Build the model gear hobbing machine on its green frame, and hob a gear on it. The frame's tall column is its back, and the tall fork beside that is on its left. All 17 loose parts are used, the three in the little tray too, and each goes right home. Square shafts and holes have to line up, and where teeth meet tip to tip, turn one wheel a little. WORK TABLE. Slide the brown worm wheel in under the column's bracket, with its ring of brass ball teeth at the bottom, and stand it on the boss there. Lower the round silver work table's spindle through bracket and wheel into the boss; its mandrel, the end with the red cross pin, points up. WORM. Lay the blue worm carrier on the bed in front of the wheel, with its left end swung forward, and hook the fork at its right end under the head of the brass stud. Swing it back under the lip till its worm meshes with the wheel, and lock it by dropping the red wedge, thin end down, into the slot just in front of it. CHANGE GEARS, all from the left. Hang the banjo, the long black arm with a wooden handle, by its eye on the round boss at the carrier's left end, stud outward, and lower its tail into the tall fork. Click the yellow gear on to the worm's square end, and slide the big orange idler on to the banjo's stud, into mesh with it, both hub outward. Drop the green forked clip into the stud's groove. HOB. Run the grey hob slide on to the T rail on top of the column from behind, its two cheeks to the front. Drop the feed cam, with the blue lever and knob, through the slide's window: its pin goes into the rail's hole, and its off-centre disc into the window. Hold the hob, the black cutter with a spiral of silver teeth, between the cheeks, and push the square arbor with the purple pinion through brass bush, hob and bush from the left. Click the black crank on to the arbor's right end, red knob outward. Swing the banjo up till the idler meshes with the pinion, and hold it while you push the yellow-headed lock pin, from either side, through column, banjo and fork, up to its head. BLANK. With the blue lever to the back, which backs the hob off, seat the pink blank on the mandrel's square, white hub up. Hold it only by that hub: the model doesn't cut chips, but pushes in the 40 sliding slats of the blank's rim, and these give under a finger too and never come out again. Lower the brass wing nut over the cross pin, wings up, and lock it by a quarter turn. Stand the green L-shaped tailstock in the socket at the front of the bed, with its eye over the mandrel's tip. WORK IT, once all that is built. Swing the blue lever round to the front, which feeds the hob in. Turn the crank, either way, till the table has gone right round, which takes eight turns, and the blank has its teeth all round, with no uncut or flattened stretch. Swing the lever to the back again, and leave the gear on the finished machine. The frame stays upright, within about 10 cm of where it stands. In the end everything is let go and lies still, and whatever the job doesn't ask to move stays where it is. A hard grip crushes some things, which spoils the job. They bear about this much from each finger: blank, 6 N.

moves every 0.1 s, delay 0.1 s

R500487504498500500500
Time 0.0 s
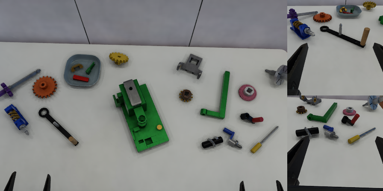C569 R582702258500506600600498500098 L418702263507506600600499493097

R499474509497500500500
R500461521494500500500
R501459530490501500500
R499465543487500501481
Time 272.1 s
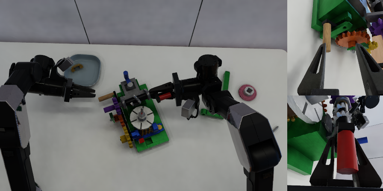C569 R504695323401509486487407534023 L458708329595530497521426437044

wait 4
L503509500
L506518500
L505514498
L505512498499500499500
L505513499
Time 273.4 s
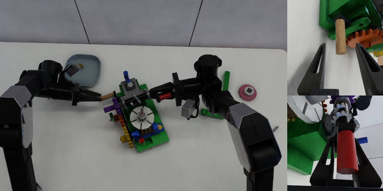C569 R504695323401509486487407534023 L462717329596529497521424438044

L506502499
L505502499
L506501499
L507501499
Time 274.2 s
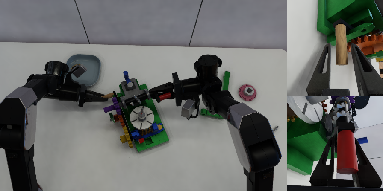C569 R504695323401509486487407534023 L466718329596528497520424438023

L499499500501500500486
L499500500500500501486
L499500500500500501486
hold
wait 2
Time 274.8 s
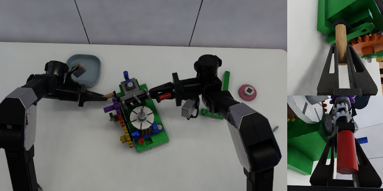C569 R504695323401509486487407534023 L466718329596528497520424438015

hold
L500495500503500501490
L500491500505500503490
L499487500507500504490
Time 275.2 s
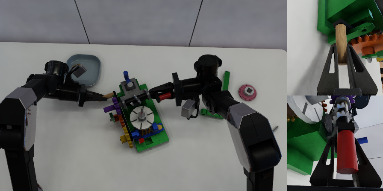C569 R504695323401509486487407534023 L466718329595530497522426437015

L499487500507500504490
L500488500506500503490
L500489500505500502490
L500489500504500502490
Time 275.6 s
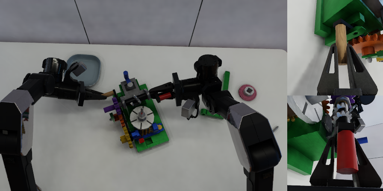C569 R504695323401509486487407534023 L466714329594535500526432431015

L500490501504500502490
L500490500504500502490
L499490500504500502490
L500493500
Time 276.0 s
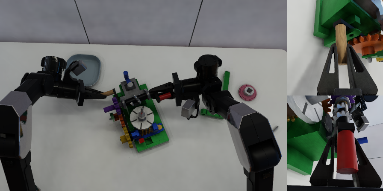C569 R504695323401509486487407534023 L466711329592539501528436428015

L500496500
L499497500
L499497500
L500497500
L500498500
L499497500
L500497500
L500498500
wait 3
R499500500500500500524
R499500500500500500524
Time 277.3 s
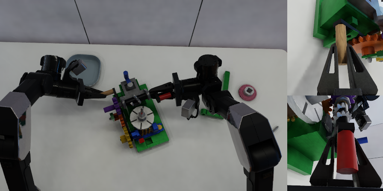C569 R504695323401509486487407534025 L466710329592540502528438427015

R500500500500500500519
hold
hold
hold
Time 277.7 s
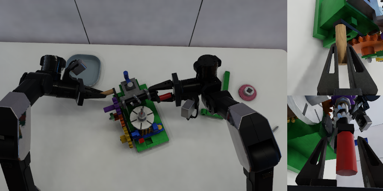C569 R503695323401509486487407534045 L466710329592539502528438427015

hold
R509500502
R515499503
R514498503
R514497505
R513496504
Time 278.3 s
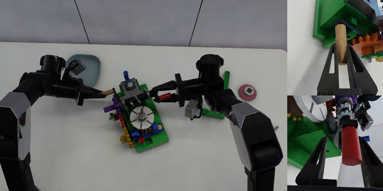C569 R507696323402509484486407535045 L466710329592539502528438427015

R513496504
R511496504
R510497503
R510497503
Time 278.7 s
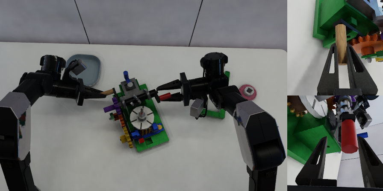C569 R510696323402509485486407535045 L466710329592539502528438427015

R510498503
R508498503
R505498503
R503499502
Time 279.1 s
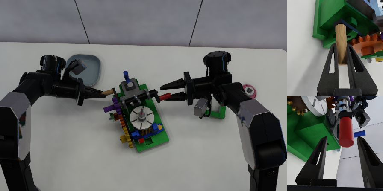C569 R513695323402509485486407535045 L466710329592539502528438427015

R502500501
hold
hold
hold
hold
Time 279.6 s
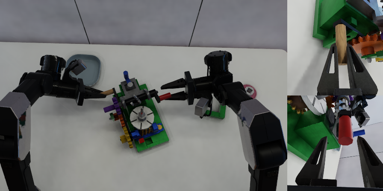C569 R513695324402509485486407535045 L466710329592539502528438427015

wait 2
R503496503500501499500
R506492507
R513491511497505496500
R517494514494508493500
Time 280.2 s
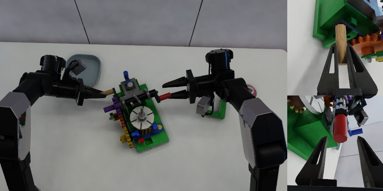C569 R515693325402510486485408536045 L466710329592539502528438427015

R518503514493512492514
R516509514492515492514
R513510507493515495508
R511505503495514497500
